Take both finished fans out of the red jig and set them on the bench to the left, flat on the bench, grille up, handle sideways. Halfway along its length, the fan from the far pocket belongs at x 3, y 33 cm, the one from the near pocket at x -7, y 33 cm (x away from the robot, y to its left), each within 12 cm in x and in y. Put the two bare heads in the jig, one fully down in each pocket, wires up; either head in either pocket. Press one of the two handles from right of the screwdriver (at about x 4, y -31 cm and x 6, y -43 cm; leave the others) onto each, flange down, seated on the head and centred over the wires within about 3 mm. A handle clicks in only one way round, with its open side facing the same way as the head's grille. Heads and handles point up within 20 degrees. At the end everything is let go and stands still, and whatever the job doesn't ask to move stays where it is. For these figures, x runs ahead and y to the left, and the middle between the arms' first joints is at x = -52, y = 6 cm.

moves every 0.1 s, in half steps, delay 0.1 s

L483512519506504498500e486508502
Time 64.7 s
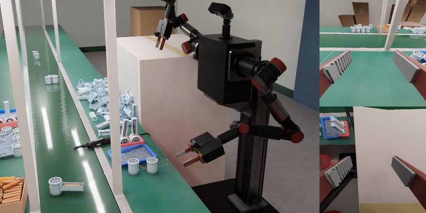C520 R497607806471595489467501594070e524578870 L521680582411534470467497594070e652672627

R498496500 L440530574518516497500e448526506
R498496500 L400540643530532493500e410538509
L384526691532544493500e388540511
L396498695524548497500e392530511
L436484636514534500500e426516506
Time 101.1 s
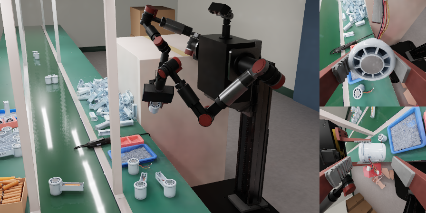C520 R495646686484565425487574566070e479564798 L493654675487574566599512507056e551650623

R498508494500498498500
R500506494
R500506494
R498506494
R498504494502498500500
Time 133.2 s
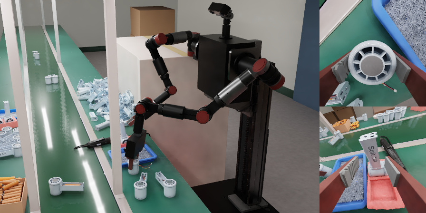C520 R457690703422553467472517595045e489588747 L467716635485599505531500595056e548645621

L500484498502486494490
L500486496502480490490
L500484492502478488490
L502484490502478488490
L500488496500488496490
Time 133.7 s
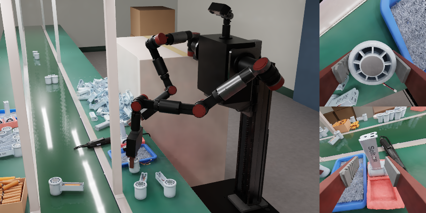C520 R457690703422553467472517595045e489588747 L468713633493600505515496599056e544639623

L498494500
hold
hold
hold
L508492506506492494490e496490500
L527468527523472483490e490478500
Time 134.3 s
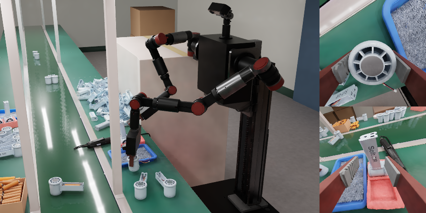C520 R457690703422553467472517595045e489588747 L468711633494600506511495599056e542636623

L546436553537452469490e488468502
L558406574547446459490e484460504
L558388582549452457490e486460504
L548394572541466461490e488464504
L531426547527482475490e492474502
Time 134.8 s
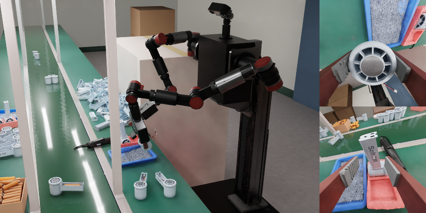C520 R457690703422553467472517595045e489588747 L482690650516588544462465586056e540629623

L510470516510494492490e498492502
L500494504
L500500502
hold
hold
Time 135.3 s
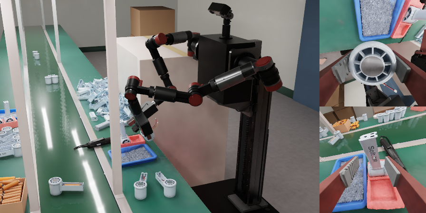C520 R457690703422553467472517595045e489588747 L484683654520583552455461580056e539626624

R508500490494502494500e498498502
R533498461477508481500e500496502
R564490428459518467500e502496502
R587476401447524454500e502494502
R598460385440526446500e502490502
R600446383440524444500e502490502
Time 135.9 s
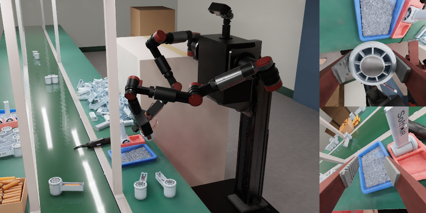C520 R473687685434562458497554584045e489588747 L484683654520583552455461580056e539626624

R591440395448522450500e502492500
R573442416459518459500e504494498
R544462449477510475500e502494500
R515484480492504492500e500498500
R502498498
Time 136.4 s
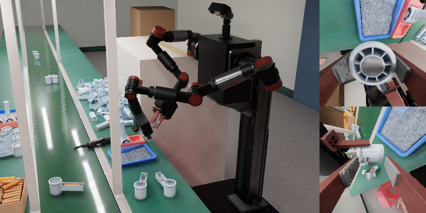C520 R492675664449565444534575557045e490586747 L484683654520583552455461580056e539626624

hold
hold
hold
R498502496500498500524
R494506494500498498524
R494506494500500498515
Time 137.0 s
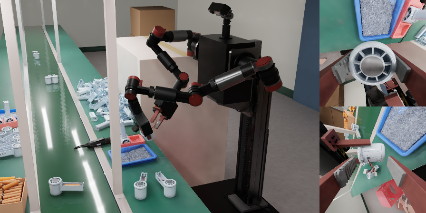C520 R492675663450565443534575556060e490586747 L484683654520583552455461580056e539626624

R494504494
R496506494502498500500
R496506496
R496504496
R498504496e506490494
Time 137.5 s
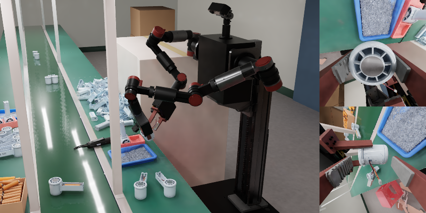C520 R490676661450565443534575557069e490586747 L484683654520583552455461580056e539626624

R498504496e506488494
R498502496
R498502498500500498500
R498504498
R500504498
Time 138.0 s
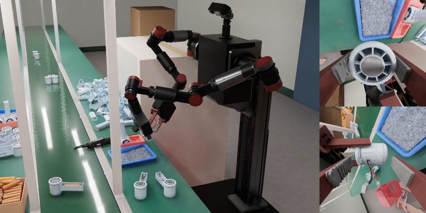C520 R490677660451566443534574557069e491586746 L484683654520583552455461580056e539626624

R498502498
R498502496502498500500
R498504498
R498504498
R498502496
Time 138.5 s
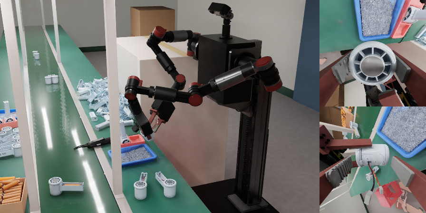C520 R489677660451566444534574558069e491586746 L484683654520583552455461580056e539626624

R498502498
R498504498
Re504490496
Re504488498
hold
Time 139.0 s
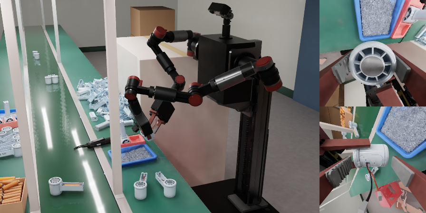C520 R489679659452567444534574558069e491586746 L484683654520583552455461580056e539626624

hold
hold
R494506492
R490510486
R490512486
R492514488
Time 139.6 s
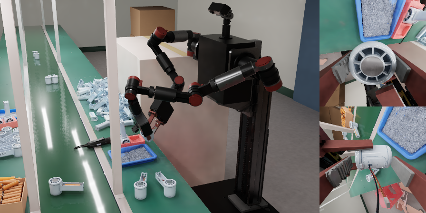C520 R487680657451567444534574558069e492587745 L483684653519584551455461581056e539626624

R492512492
R496508494
R500504496500500500460
R500500498500500500460
R500498498500500500460
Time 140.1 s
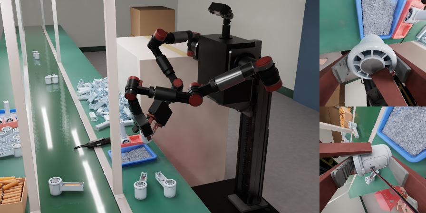C520 R485682656451567444533574559054e492589744 L484684654520584551455461581056e539626624

R500500500500500500460
R502502502500500498462
R500502502500502498471
R502504504498504494475
R502504502498504496476
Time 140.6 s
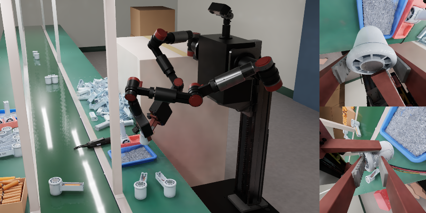C520 R485680655450565443530575560024e492589744 L484685653520584551455462581056e539626624

R500504502498504498476
R502504502 L500498500500500500515
R502504502 L500498500500500500515
R500504504500500498479 L500498502500500500511
R500500500500500500491 L500504496
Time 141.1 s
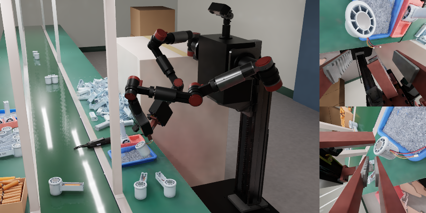C520 R486682656451566444534574558004e492589744 L484683655520583552455460580069e539626624

hold
hold
hold
R502496504 L498490498
R506492506 L496482496
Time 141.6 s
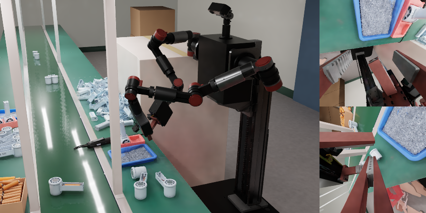C520 R486682656451567444534574558000e492589744 L484683655520583552455461580070e538626624

R504494504 L498488496
R504494502 L498490496
R506492504 L496486496
R504492504 L496486498
R504494504 L498488498
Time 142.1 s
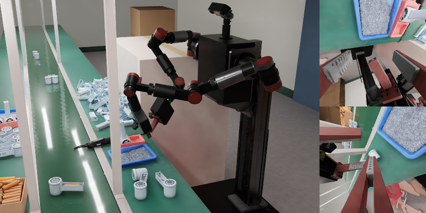C520 R488680657451567444533574559000e492588745 L483679654520583552456461580070e538623623

R504494504 L498488496e498494484
R504494502 L496488496e496492484
R504496502 L498492496
R502496502 L498492498
R502496504 L498492500
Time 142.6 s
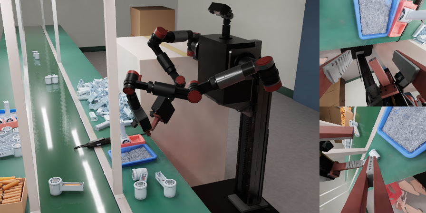C520 R489679658451567444533574559000e492586745 L483677653520583552455461580070e537621621

R502496504 L498492498
R502496502 L498492498
R502496500 L498494498
R502498502 L498494498
L500496500
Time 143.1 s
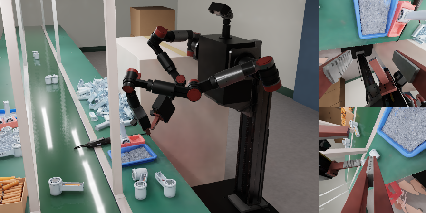C520 R489678658451567444533574559000e492585745 L482675653520583552455461580070e537619621

R502498500 L500496500
R502498500 L500496498
R502498502 L498496498
R502498502 L498496498
R502498502 L498496498
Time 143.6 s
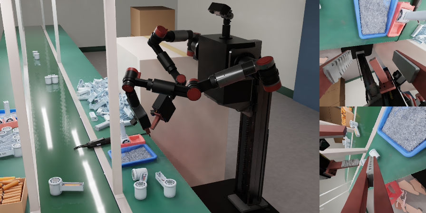C520 R490677659451567444533574559000e492585745 L482674652520583552455461580070e536618620

R500496502 L500496500e498498488
R500496502 L500494500e498498486
R502498500 L498494498
R502498500 L498496498
hold
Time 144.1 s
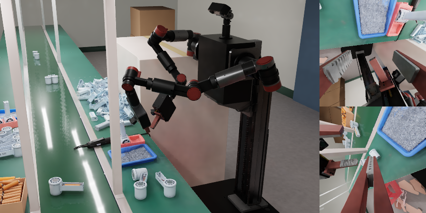C520 R490677659451567444533574559000e492584745 L482672652520583552455460580070e536618619

hold
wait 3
R500500500500500500540
R500500500500500500540
R500500502500500500540
R500500500500500500540
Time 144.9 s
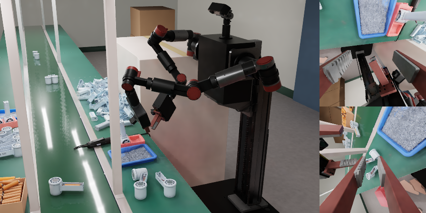C520 R490676659451567444533574559026e492584745 L482672652520583552455461580070e536617619

R500500500500500500537
R500500500500500500525
R500500500500500500513
hold
hold
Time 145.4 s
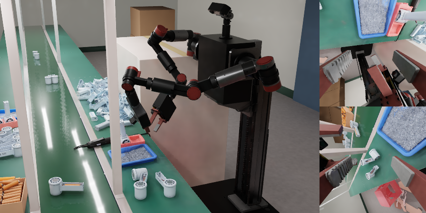C520 R490677659451567444533574559069e492584745 L482672652520583552455461580070e536618618

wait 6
L491526478492498504500e502510496
L468592425470494515500e510542484
L452652368447496526500e523578475
L457668349437504530500e533592473
L468636371443510528500e537586479
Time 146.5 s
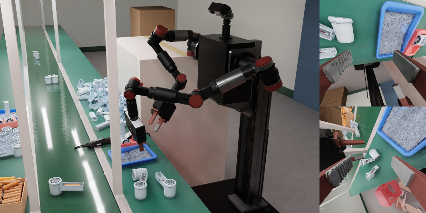C520 R490677659451567444533574559069e492584745 L473694632505596526458478588070e539627615

L482584421463510517500e528558487
L497534472486504506500e510520496
L500504496
hold
hold
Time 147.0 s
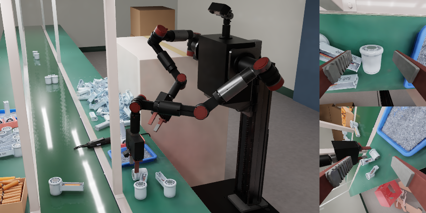C520 R490677659451567444533574559069e492584745 L470709618495600504464495593070e544638612

hold
L500510500
L500520500
L498522500
L498522500500502502500
L498520500
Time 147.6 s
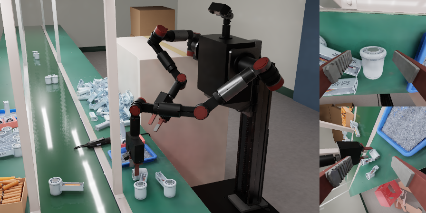C520 R490677659451567444533574559069e492584745 L470713617495600504464495593070e544638613

L500522502
L500522502
L498522500
L498520500
L498520502
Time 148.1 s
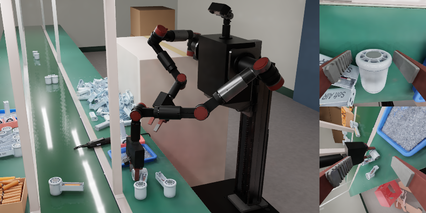C520 R490677659451567444533574559069e492584745 L470719617495600504464495593070e544639613

L500514502
L500506502
L500504500500500500460
L500502500500500500460
L500500500500500500460
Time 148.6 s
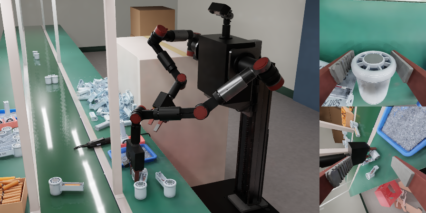C520 R490677659451567444533574559069e492584745 L470722617495600504464495593058e544639614

L500500500500500500460
L500500500500500500460
L500500500500500500460
L498492508
L494486514
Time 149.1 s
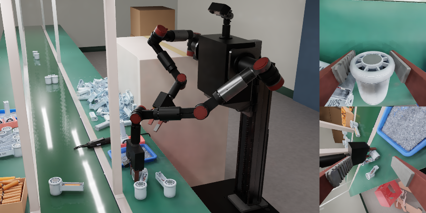C520 R490677659451567444533574559069e492584745 L470722618495600504465495593056e544639614

L496482508
L498476502
L500476500
L500478500
L500478500
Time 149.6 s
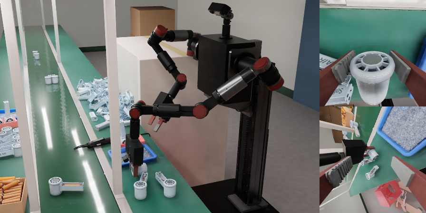C520 R490677659451567444533574559069e492584745 L469716620495600504465495594056e544638614

L500478500
L500488498
hold
hold
hold
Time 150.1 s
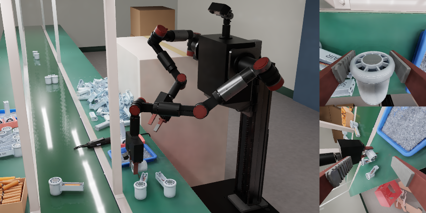C520 R490677659451567444533574559069e492584745 L469713619495600503465495594056e544638614

hold
L504502504502496500490e502504500
L514508510510486496490e504508498
L527512521520476489490e504506498
L541518533529464483490e506510498
L547516545537454479490e512516496
L552512556545446471490e512518496
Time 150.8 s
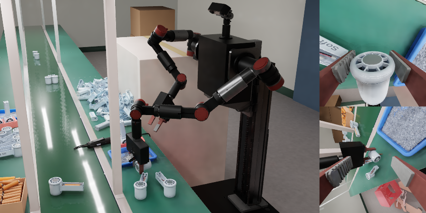C520 R490677659451567444533574559069e492584745 L476715625501598521443484581056e545640613

L552504564551440466490e514518496
L548490570553438462490e518524497
L544474573557436456490e520526499
L534460569564438452490e520524501
L524446559566442450490e520522499
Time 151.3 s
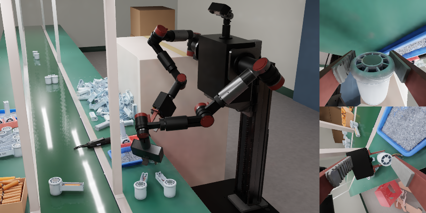C520 R490677659451567444533574559069e492584745 L488712644506572569404486523056e550646613

L513432546566444450490e522526503
L505424530568450450490e522526505
L500422512568458452490e520520501
L494420494567462458490e520520505
L493424480563468462490e520520509
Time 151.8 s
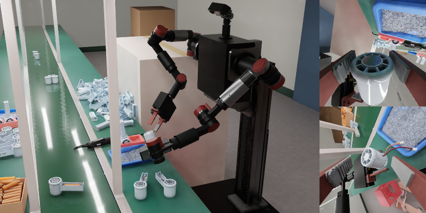C520 R490677659451567444533574559069e492584745 L490692652486516598408535481056e555652613

L493432470559474468490e518518507
L495440464553478474490e516516508
L499452462545484479490e512512508
L501464464536488487490e510508504
L501474472526490491490e508506504
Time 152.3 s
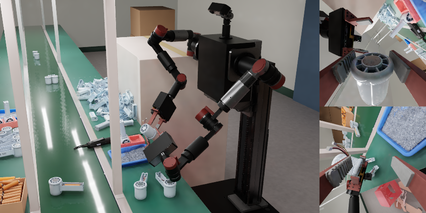C520 R490677659451567444533574559069e492584745 L489676644464474590426566490056e559656615

L500486484514494494490e504504506
L500496494e502502500
hold
hold
hold
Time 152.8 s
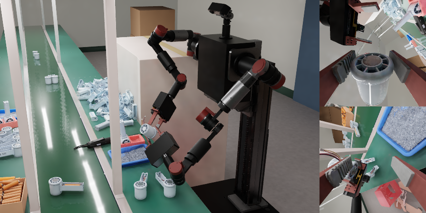C520 R490677659451567444533574559069e491584746 L489673640460467586428570493056e560657615

hold
R500504500502498496500e496500504
R502514502504496488500e486504516
R506522502507494476500e473510531
R508522496505492468500e463516545
R508512490499490462500e458520555
R509494482491486458500e456520565
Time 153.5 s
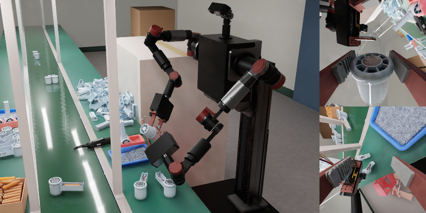C520 R492680659469577444543564564069e486586753 L489673640460467586428570493056e560657615

R499468472481486459500e458520571
R485446468473488465500e462522571
R473432469467492471500e468520567
R465428475469496479500e476516559
R463436483474498487500e485514546
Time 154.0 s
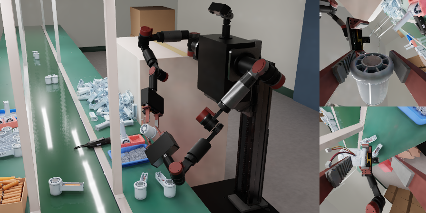C520 R490668651501567425555562556069e476591770 L489673640460467586428570493056e560657615

R474460491482500491500e491508528
R490486498494500496500e496502510
hold
hold
hold
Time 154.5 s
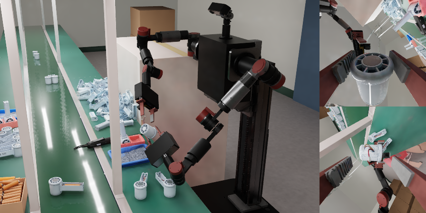C520 R485660649505558419558565550069e474593776 L489673640460467586428570493056e560657615

hold
R500506494
R498510486500498498500
R500508486
R502506488500498496500
R500506488
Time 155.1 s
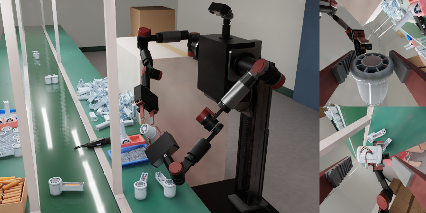C520 R485663647506559419558563551069e475593773 L489673640460467586428570493056e560657615

R500506490500500496500
R500504492
R500504492500498498500
R500506492
R500504492
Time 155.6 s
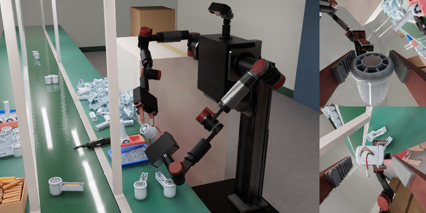C520 R485664644509558419559562551069e476592770 L489673640460467586428570493056e560657615

R502504492500498498500
R502504494
R500504496
R500502496
R500502496500500498500
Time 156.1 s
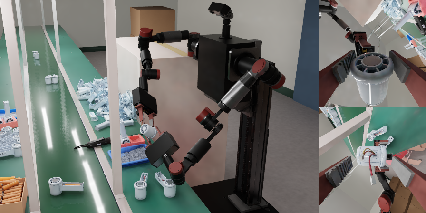C520 R485664642510558419559562552069e477593768 L489673640460467586428570493056e560657615

R500502496
R500502496
R502502496500498498500
R500502496e498516502
R500504496
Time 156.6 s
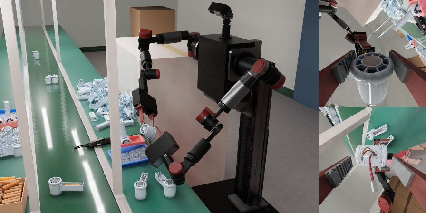C520 R485665641511558419559562552069e477595768 L489673640460467586428570493056e560657615

R500504496
hold
R500502496500498498500
R500502496
R502502498
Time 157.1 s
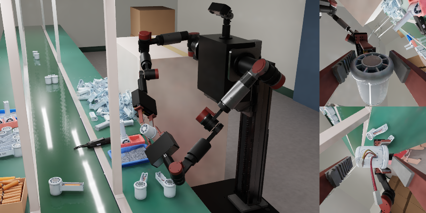C520 R485666640512558419559561553069e477598767 L489673640460467586428570493056e560657615

hold
hold
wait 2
R500502496
R500506492
R502506492
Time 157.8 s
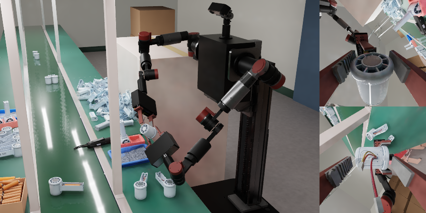C520 R484666639512558419559561553069e477599767 L489673640460467586428570493056e560657615

R502506494500502498500
R502504494
R502504494
R502504494
R502504496
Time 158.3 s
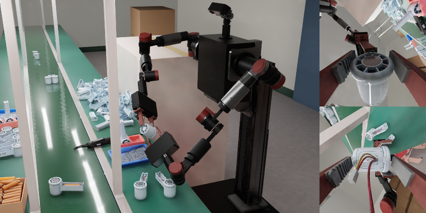C520 R485668638512558419561560552069e478600765 L489673640460467586428570493056e560657615

R500502496
R500502496
R502502496
R502502496
R500502496
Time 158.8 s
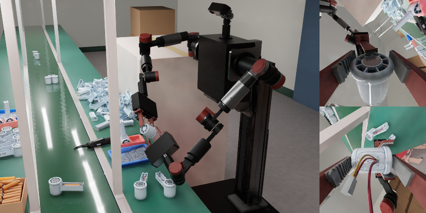C520 R485668637512558419561560552069e478601764 L489673640460467586428570493056e560657615

R500504496
R502502498
R502502498
R500502496
R500502496
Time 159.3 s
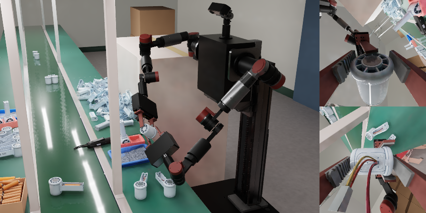C520 R485669636512558419560560552069e479602763 L489673640460467586428570493056e560657615

R502502496
hold
R500502500500500500460
R500500500500500500460
R500500500500500500460
